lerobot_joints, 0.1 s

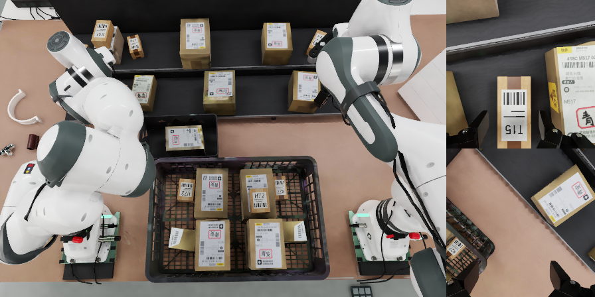R joints -30 -47 53 -134 36 100 -42, 335 -280 332, 0 0 -100, 73 -68 0, 89. L joints 85 -53 -94 -139 -75 127 51, 500 470 119, 18 -5 -98, -16 -99 2, 66. Camera -90 32 1040, 34 0 -94, -1 -100 -1
{"right_j1.pos": -30.2, "right_j2.pos": -47.2, "right_j3.pos": 52.9, "right_j4.pos": -134.4, "right_j5.pos": 35.8, "right_j6.pos": 100.0, "right_j7.pos": -42.0, "right_grip.pos": 99, "left_j1.pos": 84.7, "left_j2.pos": -52.5, "left_j3.pos": -93.8, "left_j4.pos": -139.3, "left_j5.pos": -75.4, "left_j6.pos": 126.6, "left_j7.pos": 51.5, "left_grip.pos": 74}

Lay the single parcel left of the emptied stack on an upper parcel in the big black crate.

{"right_j1.pos": -30.2, "right_j2.pos": -47.2, "right_j3.pos": 52.9, "right_j4.pos": -134.4, "right_j5.pos": 35.8, "right_j6.pos": 100.0, "right_j7.pos": -42.0, "right_grip.pos": 100, "left_j1.pos": 84.3, "left_j2.pos": -53.0, "left_j3.pos": -93.8, "left_j4.pos": -139.5, "left_j5.pos": -74.5, "left_j6.pos": 126.7, "left_j7.pos": 50.9, "left_grip.pos": 74}
